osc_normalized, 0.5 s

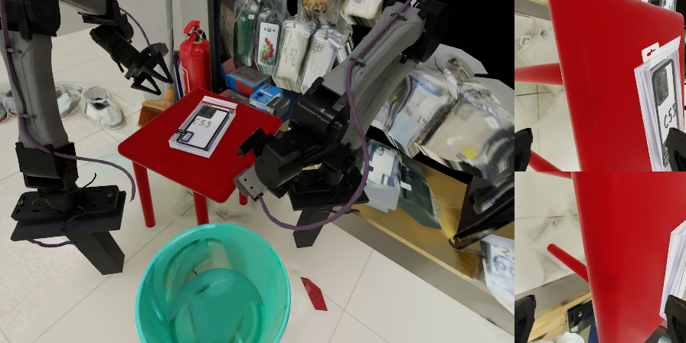R -4 -104 408, 49 41 -77, 51 58 64, 90. L 321 111 430, -25 -70 -67, -52 -48 70, 88. Camera -401 2 859, 64 -19 -75, -18 -98 9

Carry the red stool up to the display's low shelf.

[-0.002, 0.001, 0.001, 0.006, 0.001, 0.004, -1.00, 0.002, 0.000, 0.001, 0.005, 0.001, -0.002, -1.00]
